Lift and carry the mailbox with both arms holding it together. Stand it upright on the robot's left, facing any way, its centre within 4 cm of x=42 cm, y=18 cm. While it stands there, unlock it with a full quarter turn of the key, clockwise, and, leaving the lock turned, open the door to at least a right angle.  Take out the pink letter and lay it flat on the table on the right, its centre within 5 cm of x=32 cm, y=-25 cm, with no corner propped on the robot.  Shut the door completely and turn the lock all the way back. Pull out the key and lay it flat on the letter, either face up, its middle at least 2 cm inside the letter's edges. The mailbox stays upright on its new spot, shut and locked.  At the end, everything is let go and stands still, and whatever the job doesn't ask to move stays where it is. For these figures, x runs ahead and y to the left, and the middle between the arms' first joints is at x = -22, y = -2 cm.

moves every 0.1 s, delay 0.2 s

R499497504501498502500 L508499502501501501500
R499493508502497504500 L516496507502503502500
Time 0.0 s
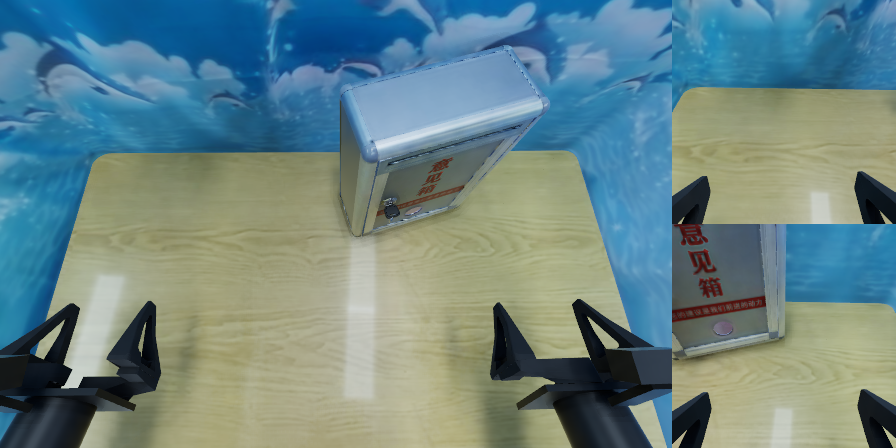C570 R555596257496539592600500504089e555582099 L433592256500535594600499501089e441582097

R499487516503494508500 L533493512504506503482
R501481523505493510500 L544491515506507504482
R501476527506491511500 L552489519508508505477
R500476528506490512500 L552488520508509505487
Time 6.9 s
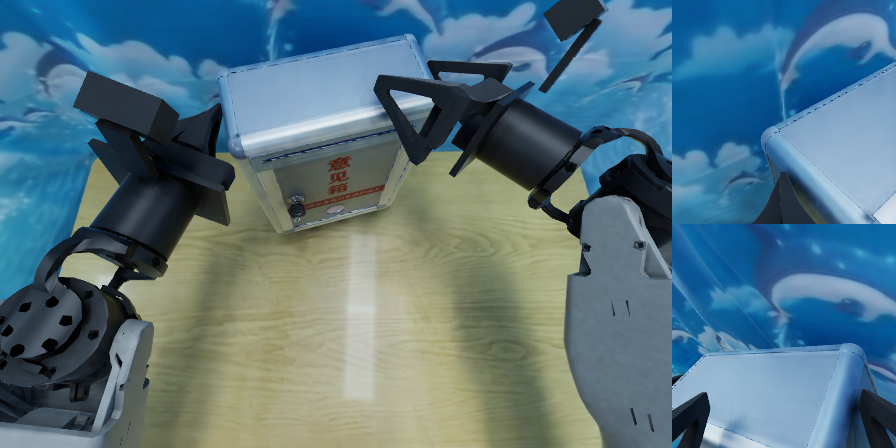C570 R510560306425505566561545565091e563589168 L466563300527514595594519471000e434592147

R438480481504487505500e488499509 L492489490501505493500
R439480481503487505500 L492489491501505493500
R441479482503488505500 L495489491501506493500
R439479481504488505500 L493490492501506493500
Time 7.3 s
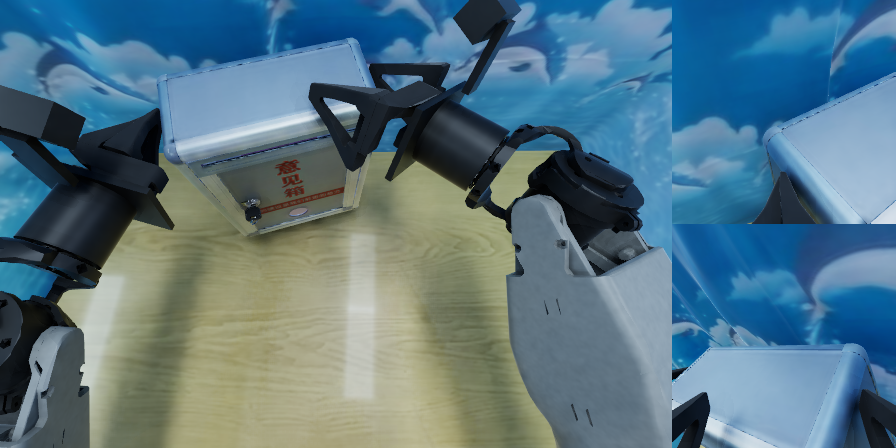C570 R495560305422506563558544568091e559589170 L451563299522514596596514476000e432592144

R438479480504487505500 L491490492502505493500
R440479480503487505500 L493490493502505494500
R440479480503488505500 L494490493502506494500
R440479480504488505500 L493490494502506493500
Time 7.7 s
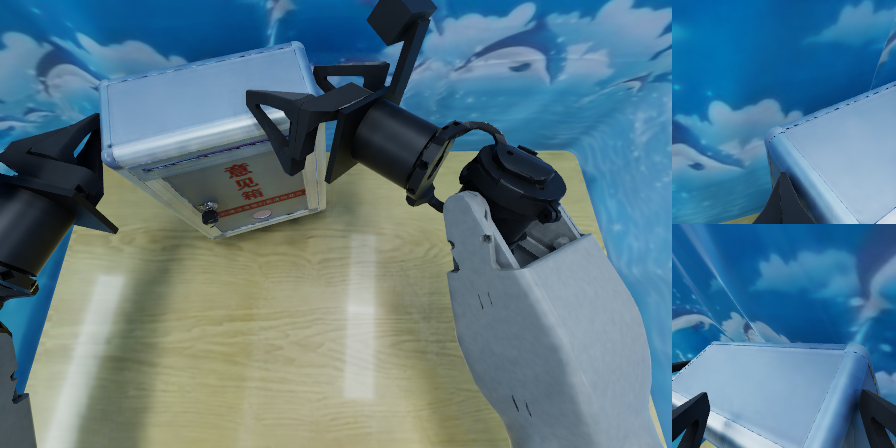C570 R480561304419507558555542572091e554588173 L436564298517514597598510481000e429591142

R442479480503488505500 L494490495502506493500
R443484480503488505500 L496496496502506493500
R445488480503489505500 L498500496502506493500
R454495481503490506500 L507508496502507495500
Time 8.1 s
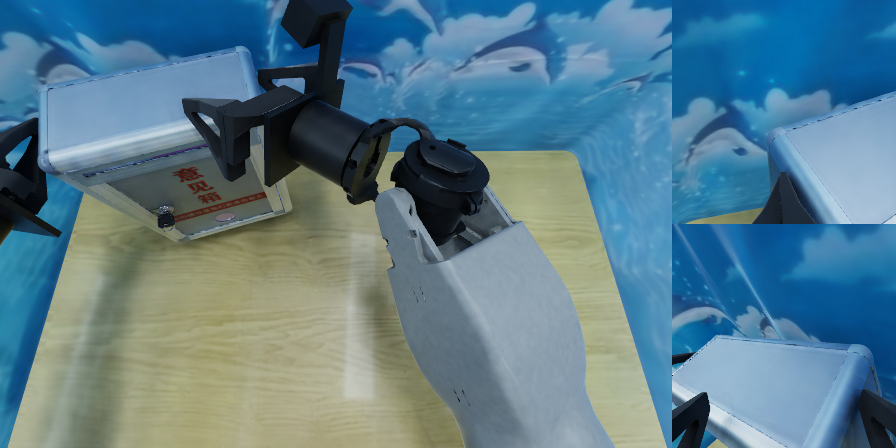C570 R467561303416508554552541575091e550587176 L423563296514514598599505485000e427591140

R462500481502490506500e498499504 L515513497502508496500
R472504481502491506500e504499502 L524516498502509496500
R477504481502491505500 L529516498502510496500
R484507484501492504500 L528515498501510496500
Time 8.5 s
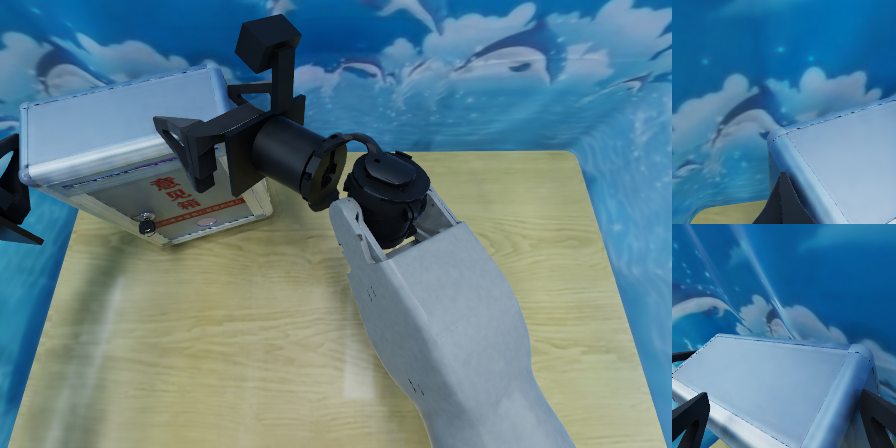C570 R459566303415505553550540577091e548587177 L415569296511513599599504488000e426591139

R487509486499492503500 L524515497499510496500
R495507490499493502500 L517513495498509496500
R503507493499494502500 L509510494499509497500
R513508491498495501500 L503510486499507497500
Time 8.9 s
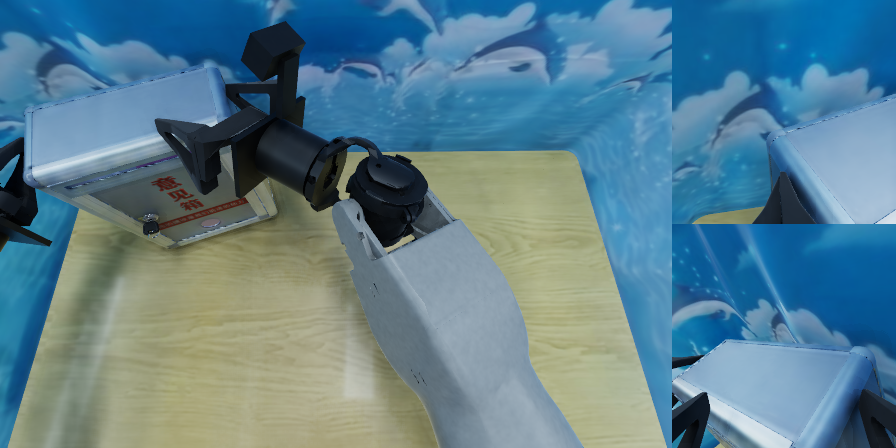C570 R460567303413501550546539580091e551587178 L415570296515509599599503485000e426591137

R521509490498497500500 L496510478498505498500
R523508482 L497511468498502499500
R523507477 L499508466
R515506477 L501506471
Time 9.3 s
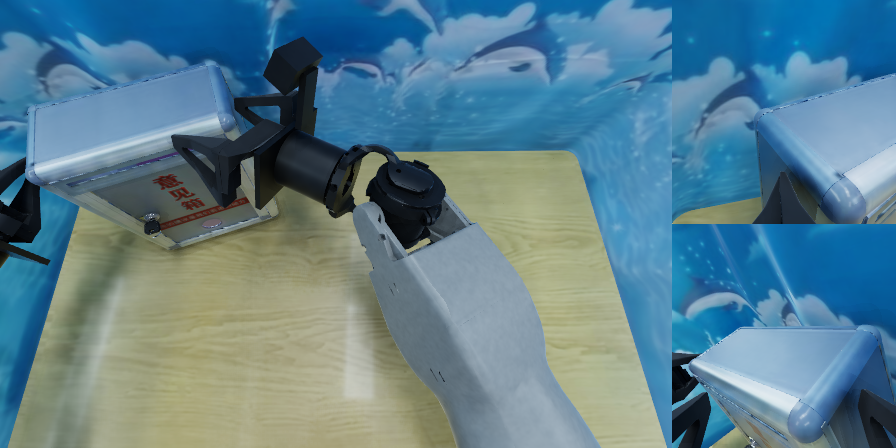C570 R466569299411501546542541581090e555587176 L416574290522510597598500478000e424590132

R508506478 L504507477
R506504481 L505506481
R504501484 L504503483
R504501487 L503504486
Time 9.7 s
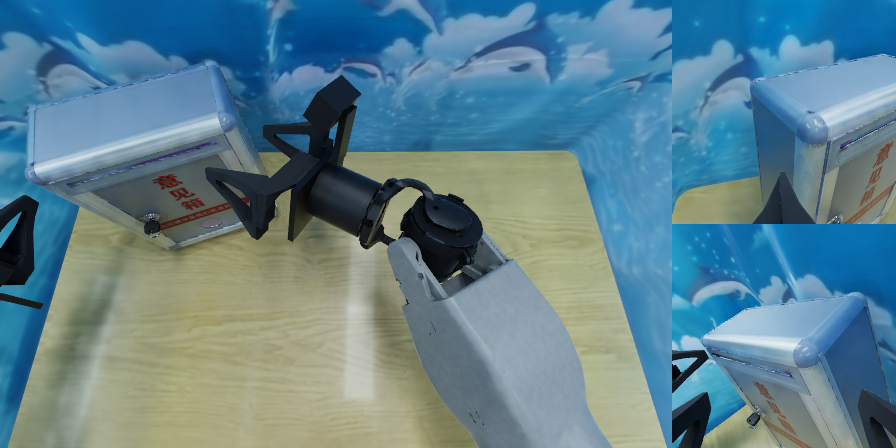C570 R471571291411501546542541581090e560589168 L417575281522510597598500478000e425589123

R504501490 L502503488
R503501492 L502503491
R502501492 L501502492
R502500492 L501502492
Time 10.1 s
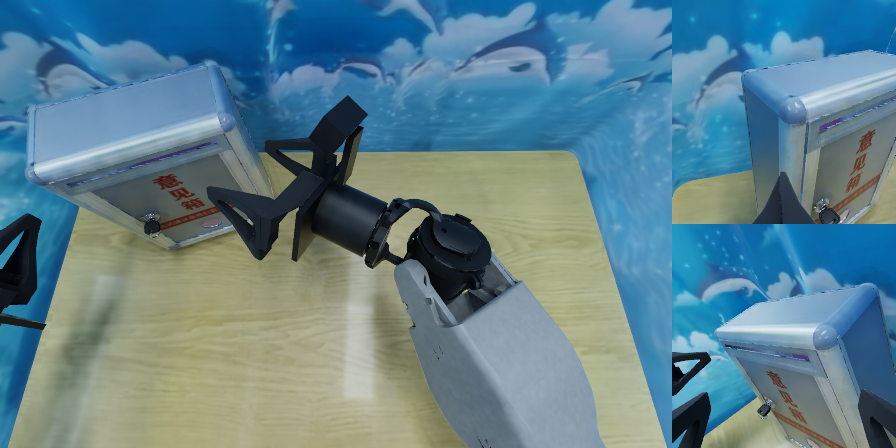C570 R472572288411501545542541581090e562590164 L418576276522510597597500478000e427588118

R503501491 L501502491
R502501493 L501503492
R501500495 L500503495
R500499498 L500501497
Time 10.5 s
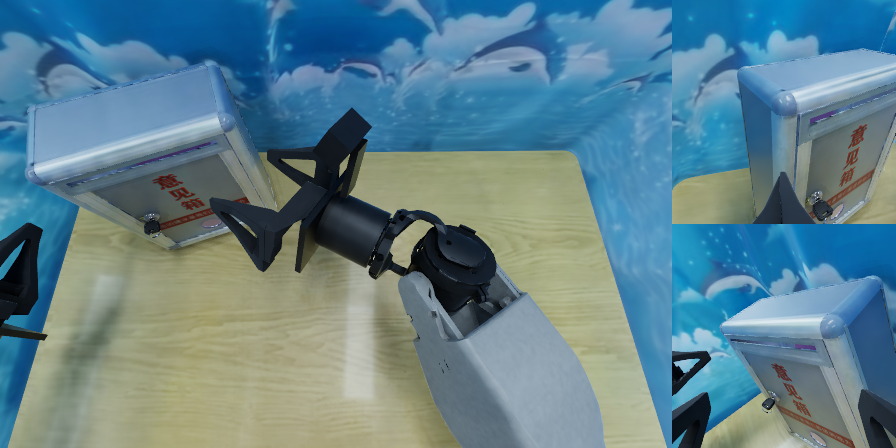C570 R473573285411501545542541581090e563590162 L419577274522510597597500478000e427587116

R500498498
R500498499
R500498499 L499501499
L499501499
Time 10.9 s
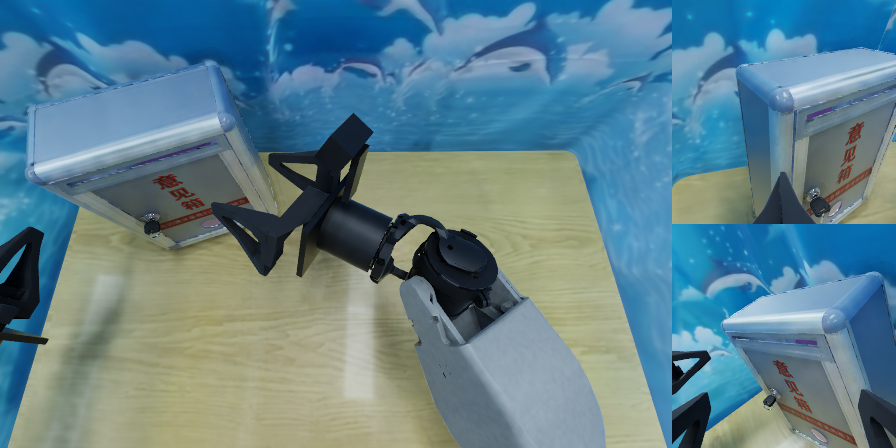C570 R473573285411501545542541581090e563590162 L419577274522510597597500478000e428587115

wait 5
R499503498504501497500 L501496501499499500500
R498506497507502494500 L501492502498498500500
R496513494514505489487 L503483505498497500500
R494518490519507485487 L504476508497496501500
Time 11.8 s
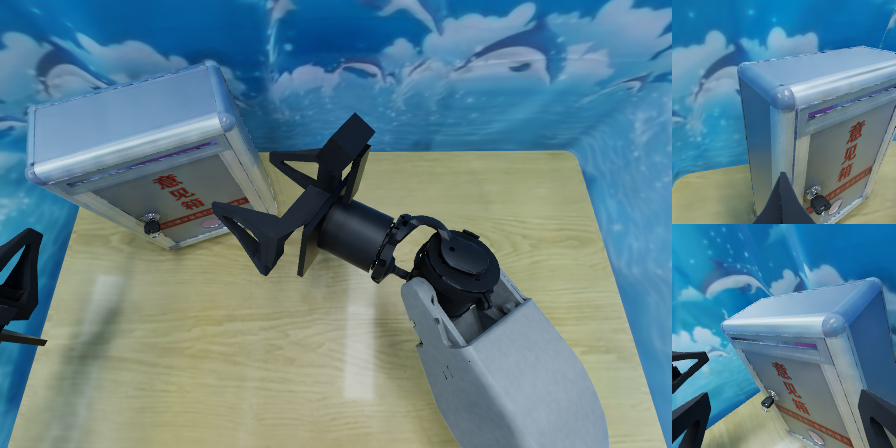C570 R473573285412502547544535582090e565590161 L419576273521512597598499479000e428587116

R492523486524508480482 L506470512497495501500
R492526485528509477489 L508464516497495501500
R491526486529509476483 L509470520498495501500
R489525486528509475490 L509476523499496501500
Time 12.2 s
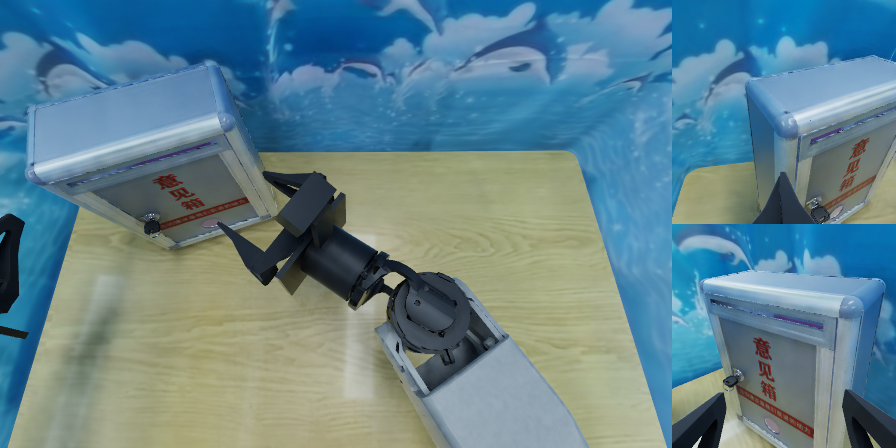C570 R470581281420506559559491580064e570590157 L420568276514519597599499486000e430589121

R482524487527508474487 L510486527499496500500
R477523489527508474493 L510493530499496500500
R473523492526508473488 L510496528500497500500
R470522494525508472492 L509496525500498500500
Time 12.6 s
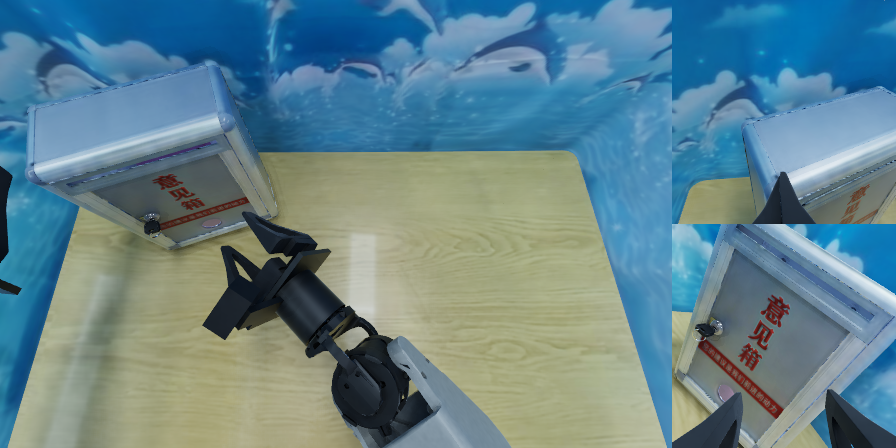C570 R464591275431507572555440558046e573590155 L423562286507520598600500493000e433591132

R467517496525508472488 L505497517
R466516497525508473493 L503498512499499500500
R464514500522507475493e470502517 L502499506
R463512504519507477500e466501519 L501501504
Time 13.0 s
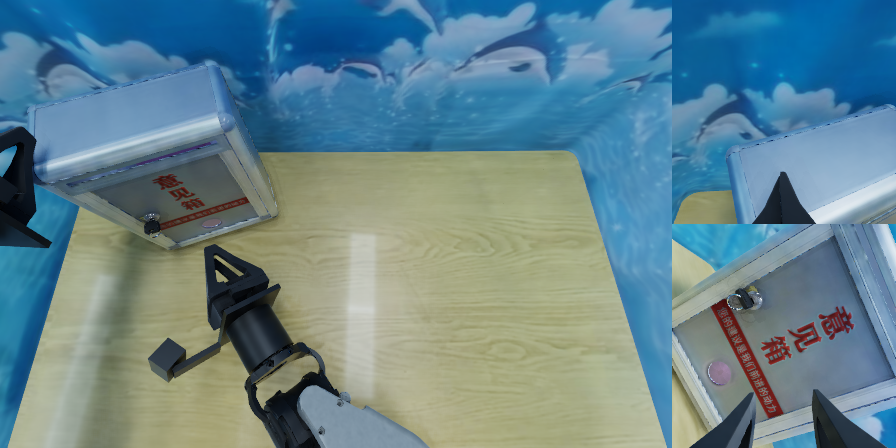C570 R453600271443504582527407523030e567590159 L426560293506520598600500494000e435592140

R466506508513506483500 L501501502
R469501510508504488500
R480498512504502494500
R488497510503501498500
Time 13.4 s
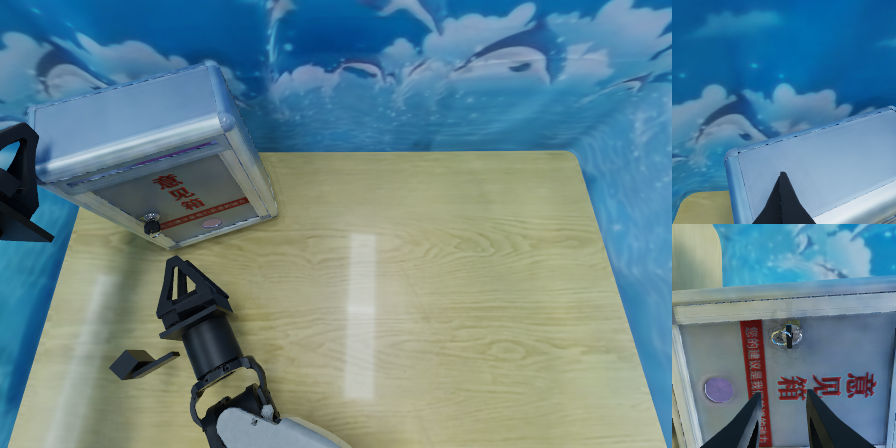C570 R440604272450501587502400503027e557590165 L426561293505521598600499495000e436592141

R495499505
R499502502
hold
hold
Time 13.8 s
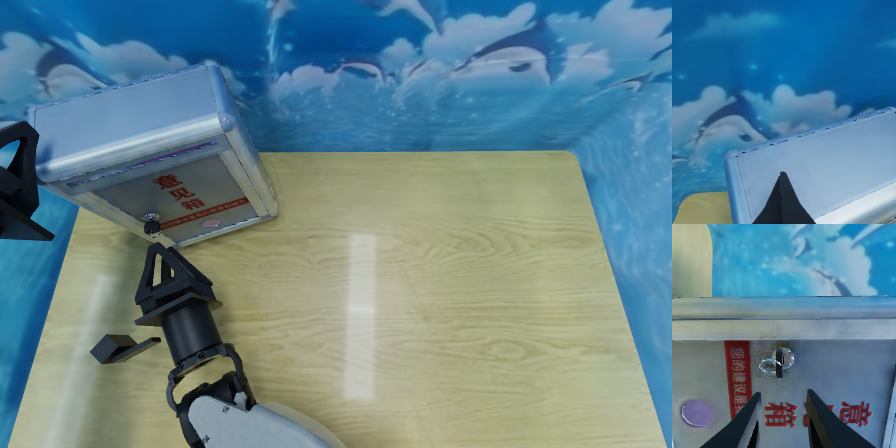C570 R437602276451500587501400500027e553589168 L426561293505521598600500495000e436592141

R495502505 L500505500
R491502510 L499509500
R488502515 L499514499
R485496520 L500517498
R488494517501501501494 L501518498
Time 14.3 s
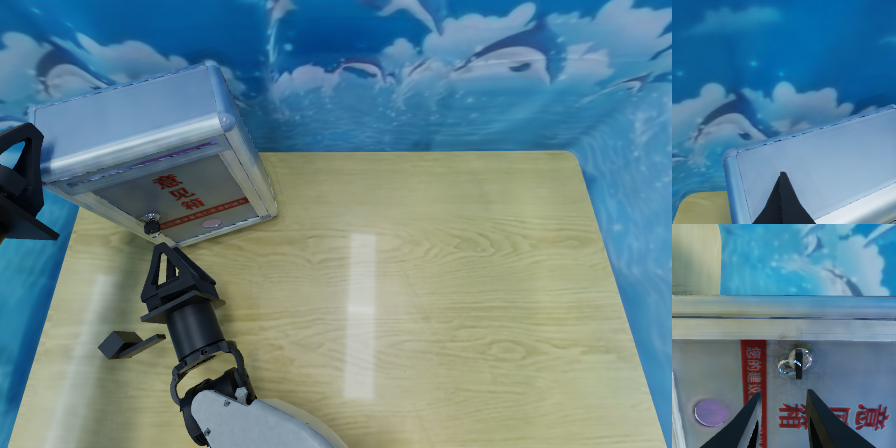C570 R435606278451502587499400501027e550589170 L426562294505520598600500495000e436592141

R492495513500501500494 L501519497
R495497505500500500484 L501517497
R499499502500500500487 L501519497
R500501500500500500486 L501519498
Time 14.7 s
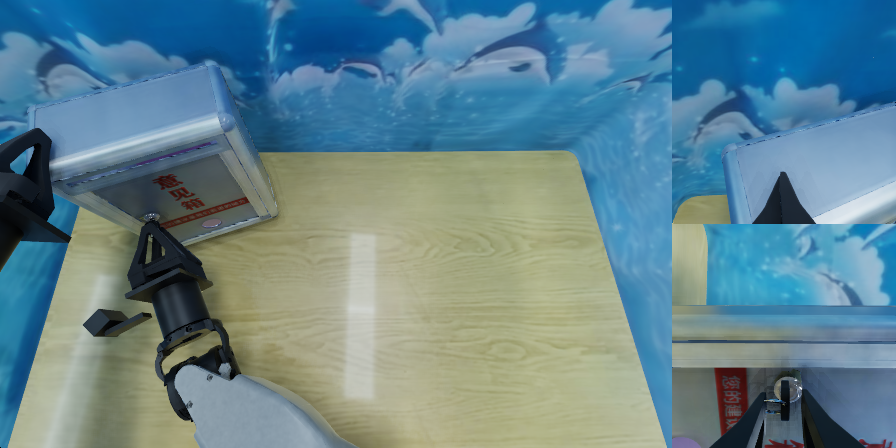C570 R431603283452500588500400499014e546588173 L426564294505517598600500495000e436592139

R500500500500500500495 L501518498496500499500
L501519498496500499500
L501519497496500500500
L501519497496500500500
